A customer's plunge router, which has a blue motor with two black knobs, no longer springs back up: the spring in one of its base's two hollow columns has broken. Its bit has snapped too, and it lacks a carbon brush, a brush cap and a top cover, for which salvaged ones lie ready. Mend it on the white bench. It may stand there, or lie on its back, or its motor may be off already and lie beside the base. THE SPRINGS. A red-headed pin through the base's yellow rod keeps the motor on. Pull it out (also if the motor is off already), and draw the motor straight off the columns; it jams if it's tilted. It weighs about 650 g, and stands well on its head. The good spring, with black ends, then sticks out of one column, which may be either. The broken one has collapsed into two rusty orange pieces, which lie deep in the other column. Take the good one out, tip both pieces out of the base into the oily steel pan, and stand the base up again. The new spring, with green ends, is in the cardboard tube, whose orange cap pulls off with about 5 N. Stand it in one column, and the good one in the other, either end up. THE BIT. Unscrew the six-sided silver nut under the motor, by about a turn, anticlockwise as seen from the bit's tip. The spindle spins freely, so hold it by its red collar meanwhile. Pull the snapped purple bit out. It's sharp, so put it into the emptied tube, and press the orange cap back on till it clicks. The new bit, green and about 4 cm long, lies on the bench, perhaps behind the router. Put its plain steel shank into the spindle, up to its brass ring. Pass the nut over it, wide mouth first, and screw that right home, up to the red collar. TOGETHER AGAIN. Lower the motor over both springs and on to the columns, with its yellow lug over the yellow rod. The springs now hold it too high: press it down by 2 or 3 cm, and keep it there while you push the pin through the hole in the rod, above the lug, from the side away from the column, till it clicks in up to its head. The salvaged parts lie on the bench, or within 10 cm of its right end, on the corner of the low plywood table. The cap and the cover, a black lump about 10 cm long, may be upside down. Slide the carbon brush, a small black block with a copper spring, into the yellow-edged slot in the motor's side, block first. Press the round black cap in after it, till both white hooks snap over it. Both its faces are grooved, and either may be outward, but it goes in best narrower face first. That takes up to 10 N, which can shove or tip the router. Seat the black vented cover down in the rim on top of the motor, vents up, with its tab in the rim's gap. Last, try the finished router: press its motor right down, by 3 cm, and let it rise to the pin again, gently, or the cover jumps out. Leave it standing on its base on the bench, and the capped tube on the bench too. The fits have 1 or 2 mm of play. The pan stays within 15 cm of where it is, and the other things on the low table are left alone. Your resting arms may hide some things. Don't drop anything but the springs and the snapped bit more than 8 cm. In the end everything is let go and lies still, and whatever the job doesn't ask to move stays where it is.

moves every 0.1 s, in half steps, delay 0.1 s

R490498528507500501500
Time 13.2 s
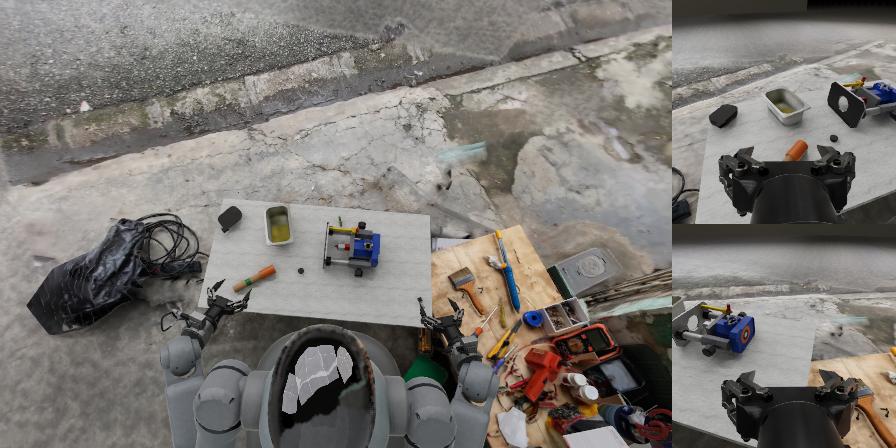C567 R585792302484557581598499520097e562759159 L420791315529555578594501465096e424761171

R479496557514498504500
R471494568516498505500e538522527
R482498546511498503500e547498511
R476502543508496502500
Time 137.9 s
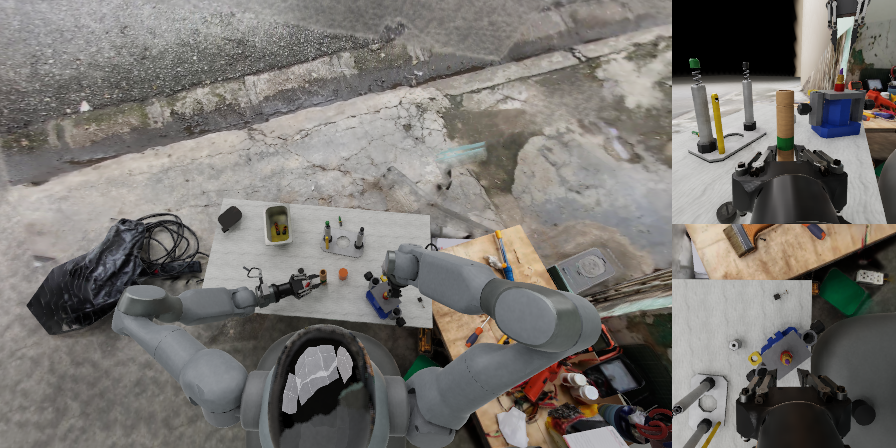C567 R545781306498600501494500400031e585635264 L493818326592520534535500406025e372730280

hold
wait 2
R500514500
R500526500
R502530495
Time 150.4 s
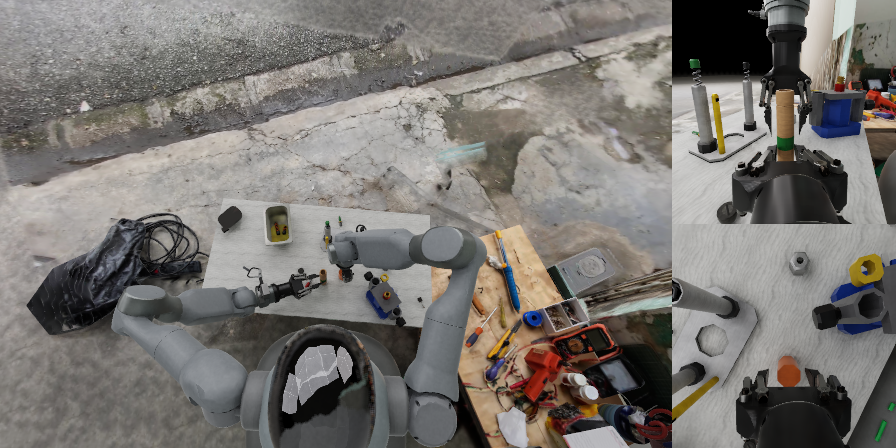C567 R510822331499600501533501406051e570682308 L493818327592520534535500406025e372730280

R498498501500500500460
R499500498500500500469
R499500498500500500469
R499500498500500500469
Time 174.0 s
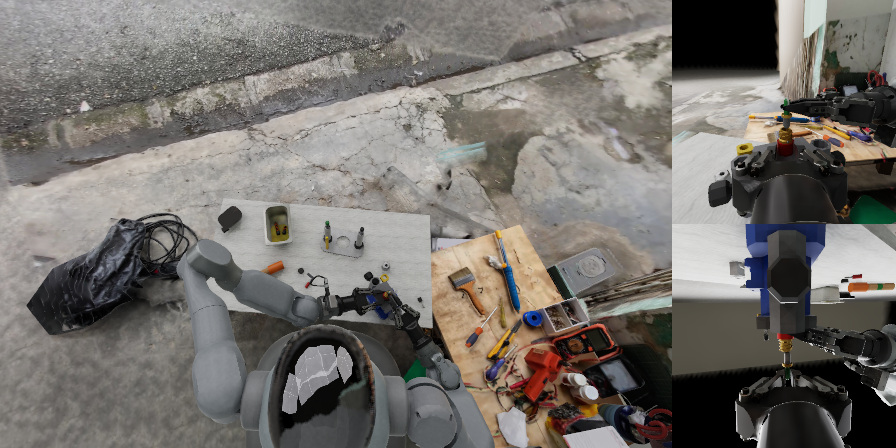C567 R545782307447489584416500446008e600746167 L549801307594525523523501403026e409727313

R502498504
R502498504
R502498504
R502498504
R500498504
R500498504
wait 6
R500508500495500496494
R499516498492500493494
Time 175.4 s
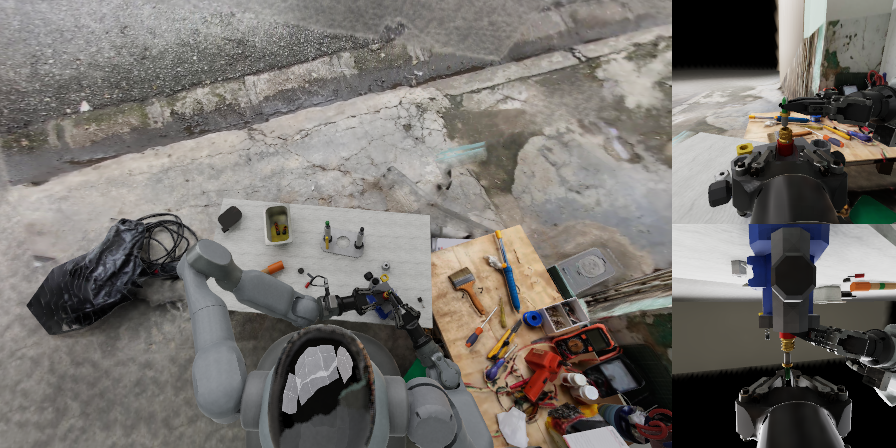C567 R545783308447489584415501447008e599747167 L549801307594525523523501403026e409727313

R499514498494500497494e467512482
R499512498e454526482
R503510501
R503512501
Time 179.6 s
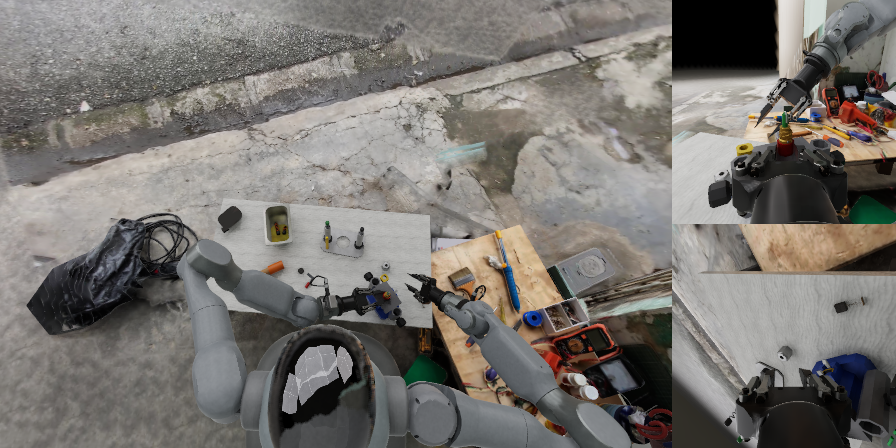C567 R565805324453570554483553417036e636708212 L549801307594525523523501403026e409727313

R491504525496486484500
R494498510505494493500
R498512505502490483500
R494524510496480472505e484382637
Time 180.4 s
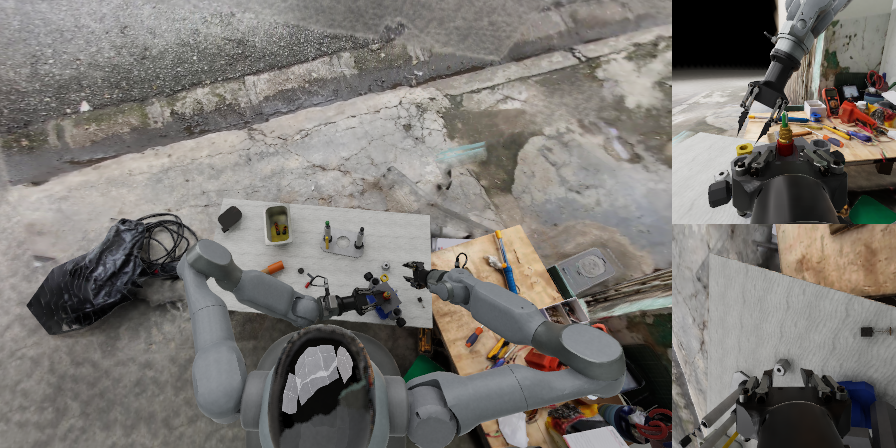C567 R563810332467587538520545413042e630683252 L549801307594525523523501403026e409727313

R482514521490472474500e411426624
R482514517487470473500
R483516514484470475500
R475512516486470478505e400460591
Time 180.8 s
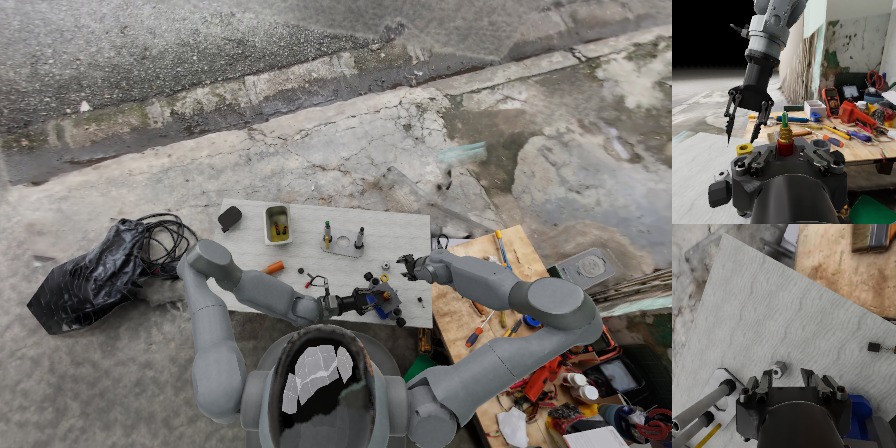C567 R561814335478595524544531416042e614672274 L549801307594525523523501403026e409727313

R473510517484470479505e389462588
R487506509490480485500
R488506511493484488500
R484510504489482488500
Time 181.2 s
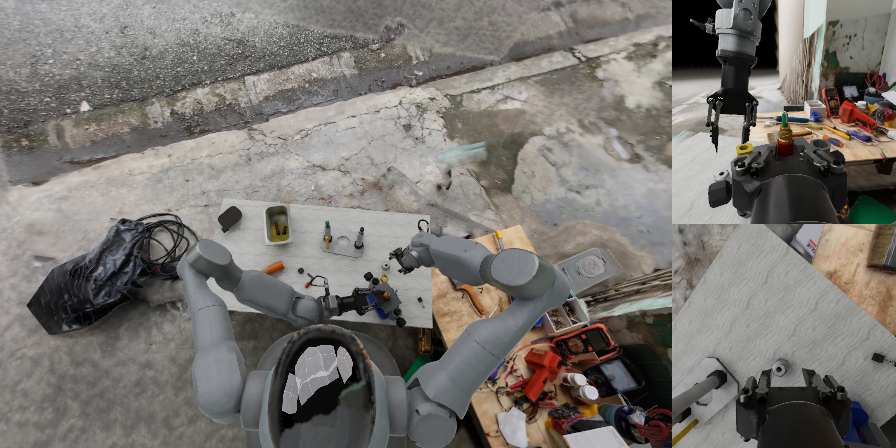C567 R557815337486598512561518423046e598666288 L549801307594525523523501403026e409727313

R480508509490482490500e422486545
R488504507496490493500e435482531
R496504505497490490500
R493504504493488492500
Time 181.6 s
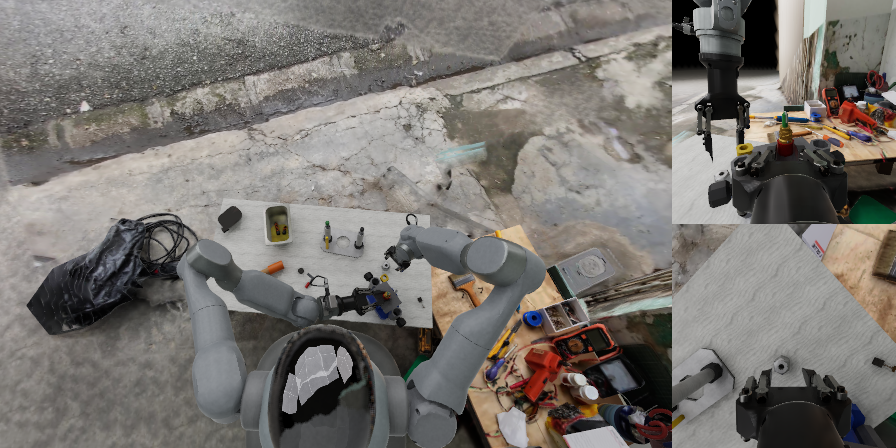C567 R555816338492600506569510428047e587664294 L549801307594525523523501403026e409727313

R487506505491488491500
R488506507492488490500e458504523
R485504506494488494500
R492504502496494497500
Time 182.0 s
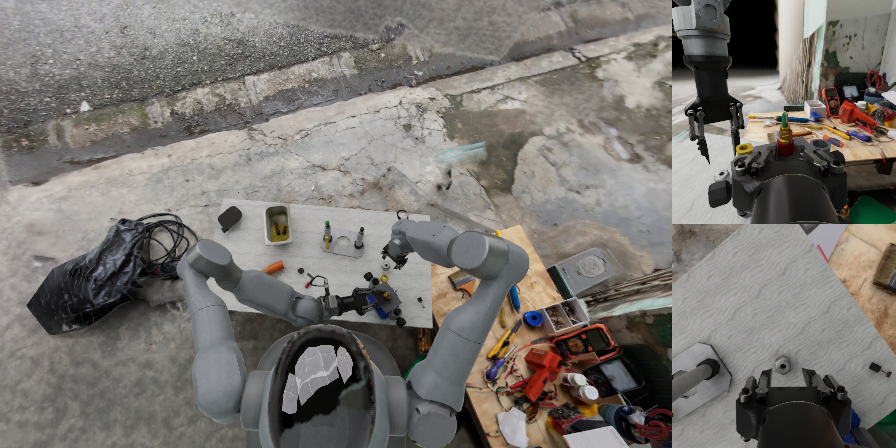C567 R553817339498600500575502434047e581665298 L549801307594525523523501403026e409727313

R496504500
R496502497
R495502496
R495502496
R496502497
R496502497
R495502496
R495502496
R496502497
R496502497
R496502497
R496502497
R494520497
R493534495
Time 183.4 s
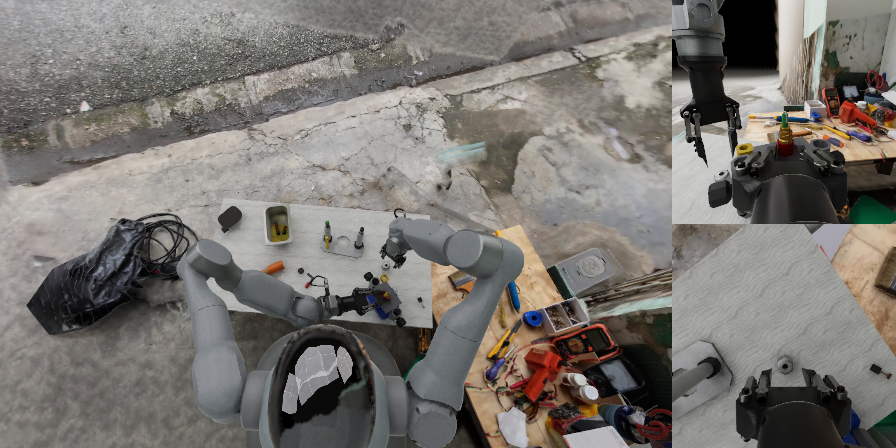C567 R552817340498600499576501435047e579666299 L549801307594525523523501403026e409727313

R493534495500498500500
R496524500
R498520501
R499518503
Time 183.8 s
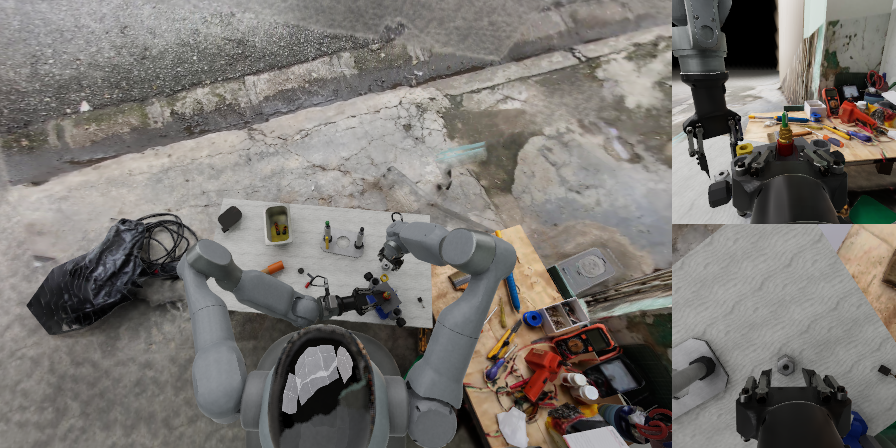C567 R552823339498600499576500435047e578670301 L549801307594525523523501403026e409727313

R498514501
R499512503
R501514502
R500514500
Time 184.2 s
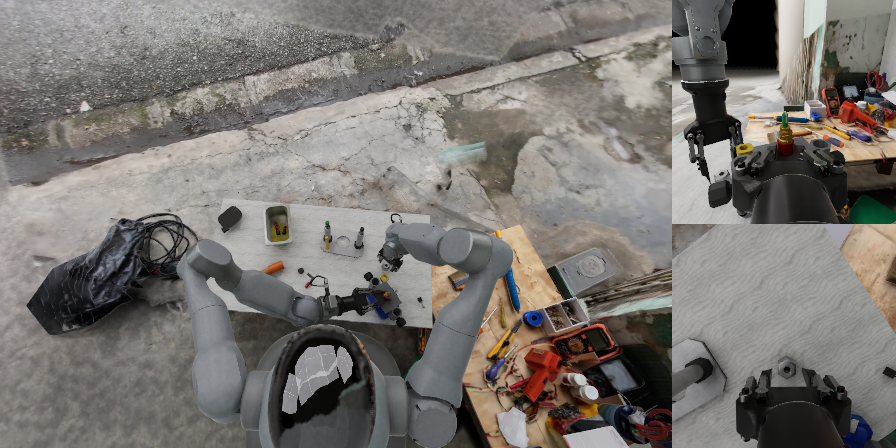C567 R551826339498600499576501435047e577672302 L549801307594525523523501403026e409727313

R500512500
R500506500
hold
R501502502502500499460
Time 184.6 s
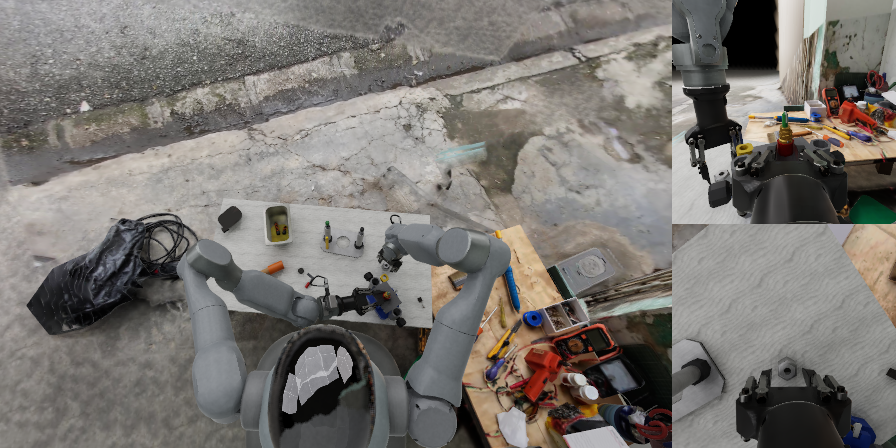C567 R551828339498600499576501435047e577673303 L549801307594525523523501403026e409727313

R501502502502500499460
R499502498499500498465
R499502498499500498474
R500500500500500500474
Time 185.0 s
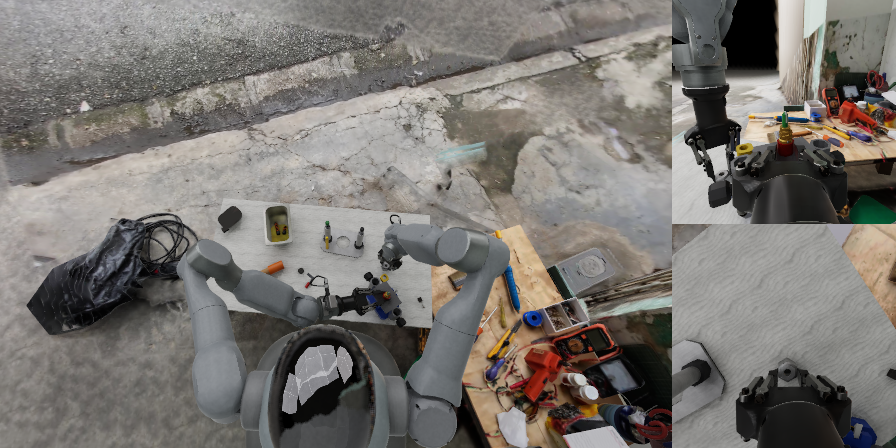C567 R551828339499600499576500435028e577673303 L549801307594525523523501403026e409727313

R500500500500500500474
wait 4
R499472498
R501442497
R498414492501510502490
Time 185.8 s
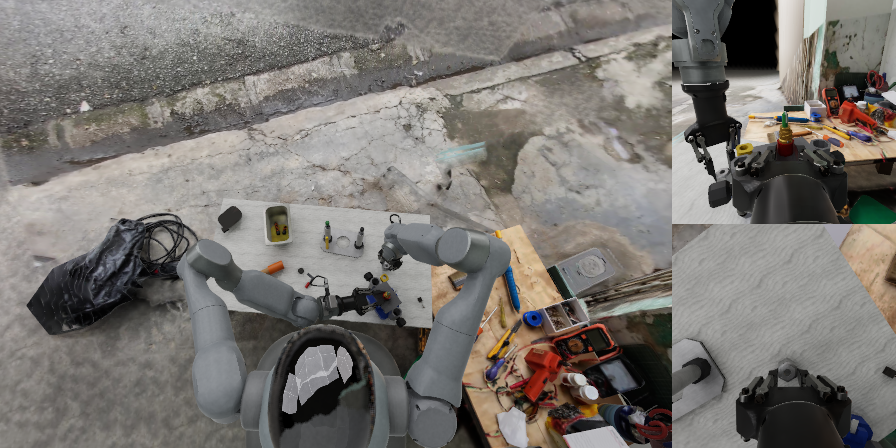C567 R552824339500600499576500435028e577670302 L549801307594525523523501403026e409727313

R497406479501518502490
R495402471500522500490
R496402468500522500490
R494402469501522502490e536440432
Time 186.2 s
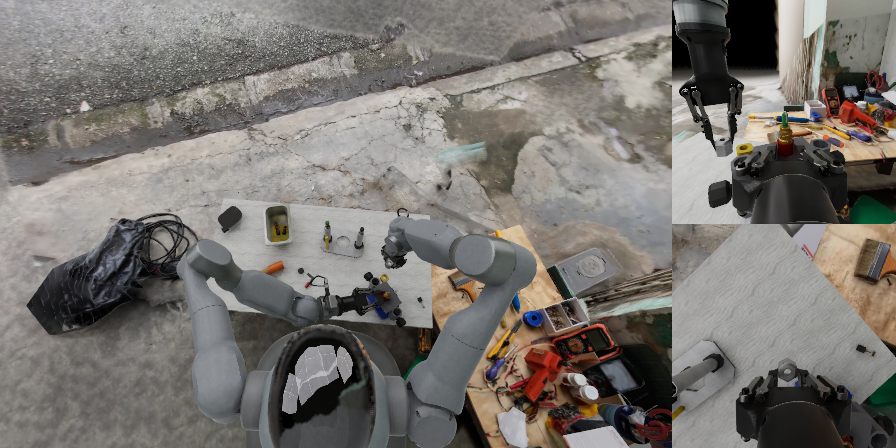C567 R551805335500600499567500426028e580656292 L549801307594525523523501403026e409727313

R496402468501524502490e536446428
R490406457501526502490
R490410448500528500490
R488442436498526501490
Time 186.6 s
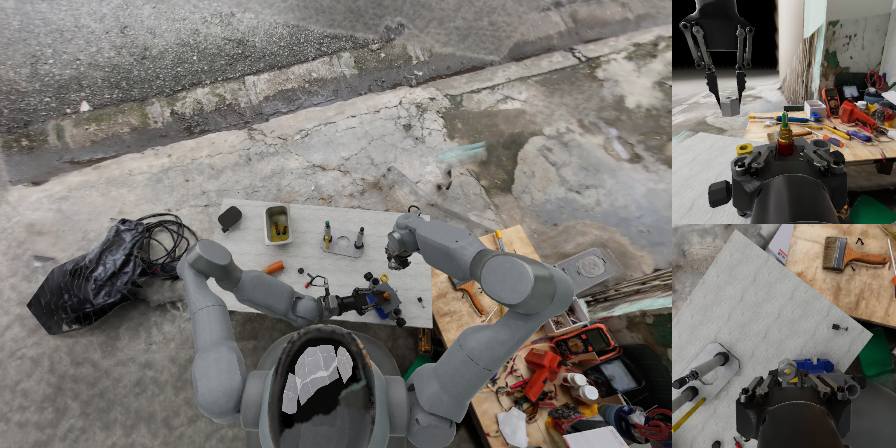C567 R550785328499600500551500414028e585644278 L549801307594525523523501403026e409727313

R486468433500524500490
R487484434500520500490
R487494434500518500490
R486502433500520500490
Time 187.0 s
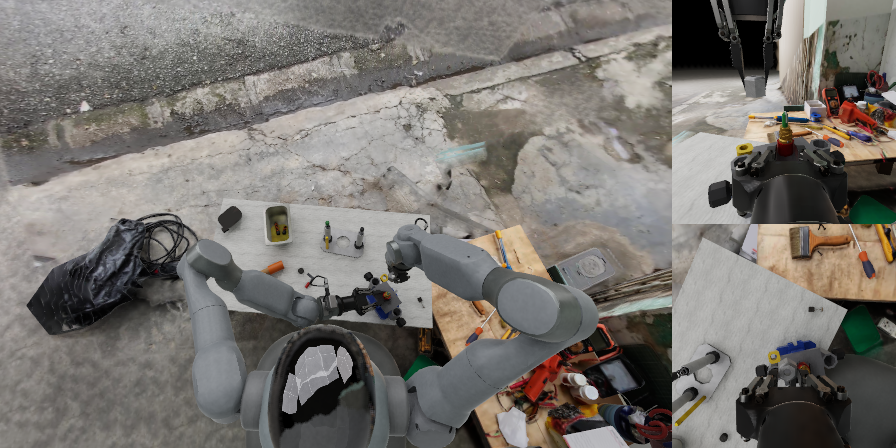C567 R548778315500600500535500406028e588638267 L549801307594525523523501403026e409727313

R488504436498518501490
R490502457501510502490
R495516482
R499528494
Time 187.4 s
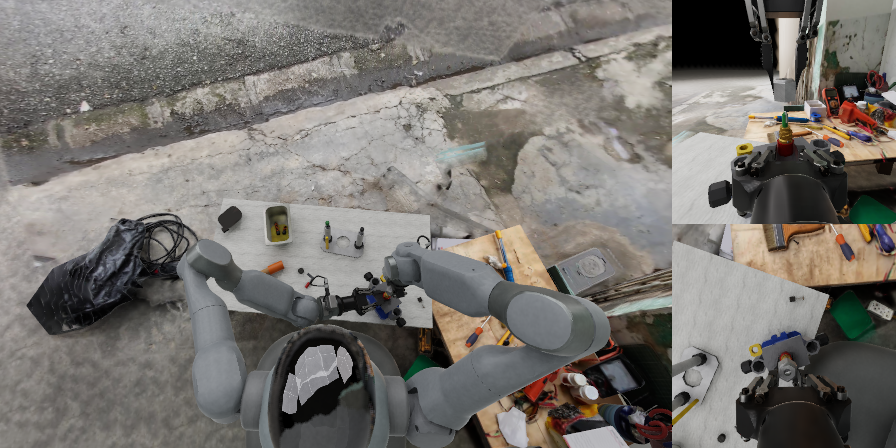C567 R546779306499600500525500403028e589637263 L549801307594525523523501403026e409727313

R500530496
R501518497
R502514499
R503516501
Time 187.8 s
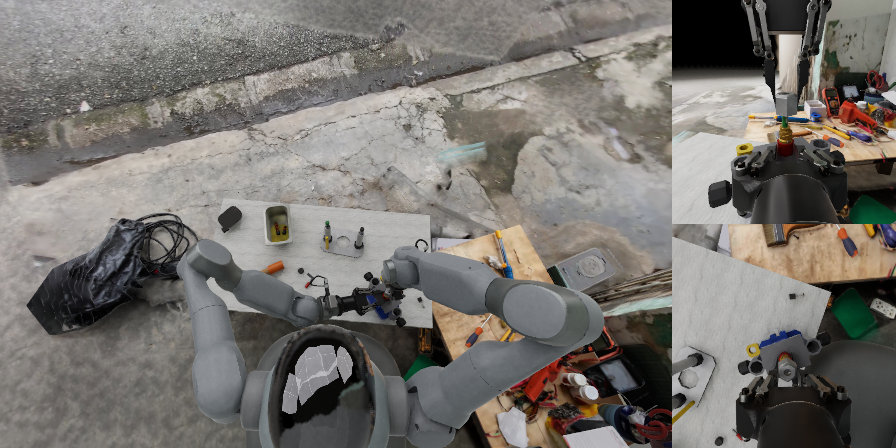C567 R545784305499600500525501403028e590639267 L549801307594525523523501403026e409727313

R502516499
R502514499
R503514501
R503514501
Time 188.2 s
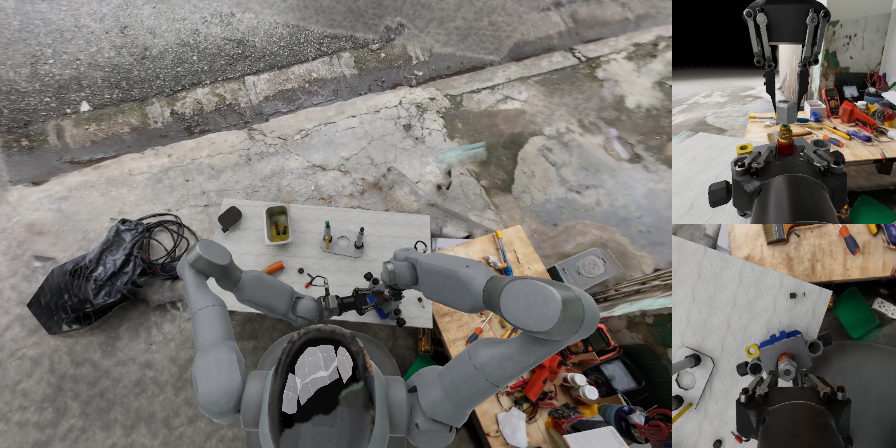C567 R545787305499600500525501403028e589640269 L549801307594525523523501403026e409727313

R503512501
R503508501
hold
hold
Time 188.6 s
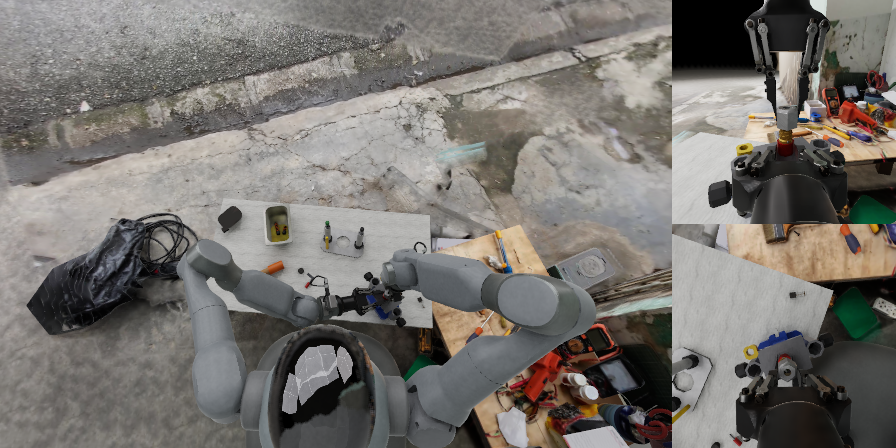C567 R545789305499600500525500403028e589641271 L549801307594525523523501403026e409727313

hold
R502504504499500498508
R500506504
R499510503
R498512501
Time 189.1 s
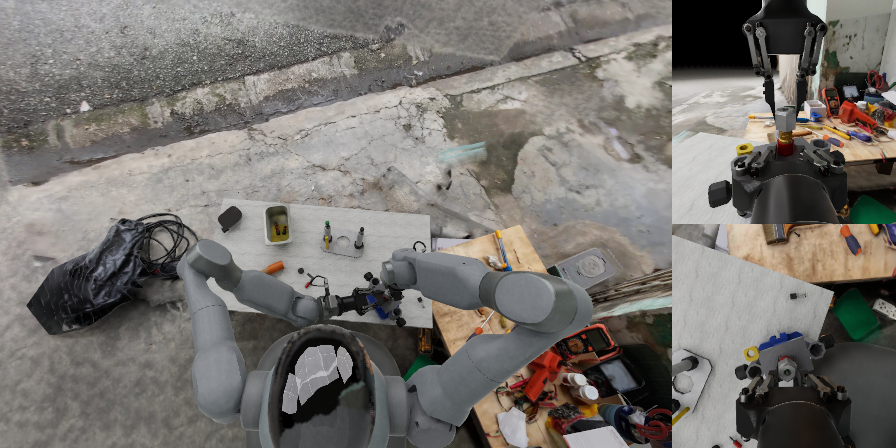C567 R546790306500600500525500403028e589642272 L549801307594525523523501403026e409727313

R500510500
R500510500
R500512500
R500510500
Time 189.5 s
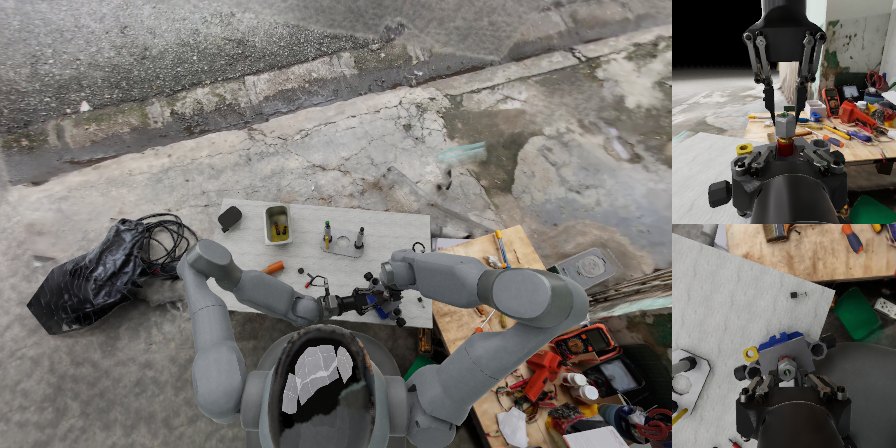C567 R545792306499600500525500403028e589643274 L549801307594525523523501403026e409727313

R501504502
hold
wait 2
R502502499500500500490
R502504499
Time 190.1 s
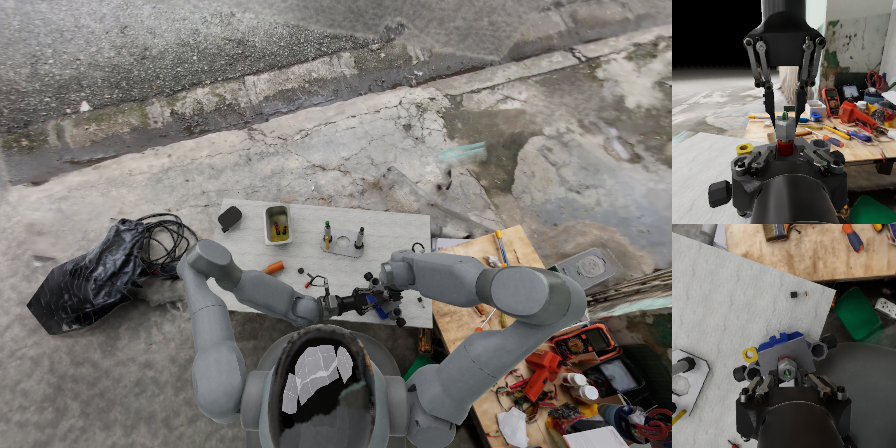C567 R546793306499600500525500403028e589644274 L549801307594525523523501403026e409727313

R502504499500544500490
R502502499500588500490
R500502500500600500490
R500502500500600500490e503502501
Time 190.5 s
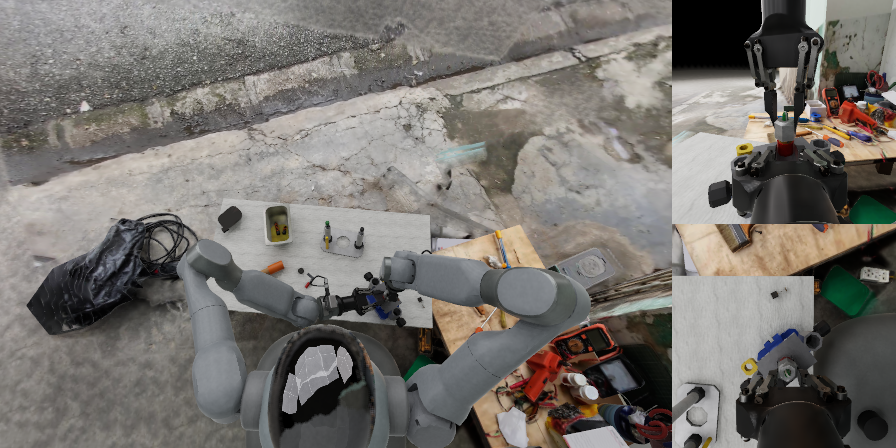C567 R545793306500600500483500401028e592646275 L549801307594525523523501403026e409727313

R500502500500600500490e471480502
R504504498502604499490
R504502498500608500490
R501502497499610498490e459478504
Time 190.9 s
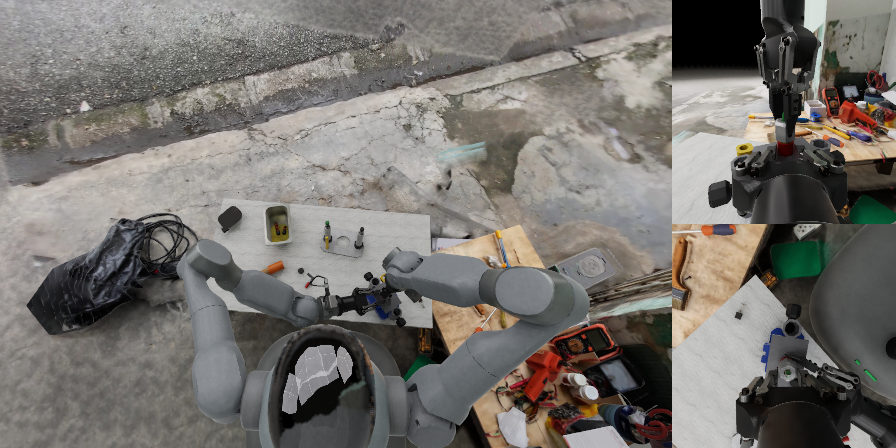C567 R546793307499600501422500437028e590645275 L549801307594525523523501403026e409727313

R501502497499610498490e462480505
R501502497499608498490
R501502497500602500490
R499502498500600500490
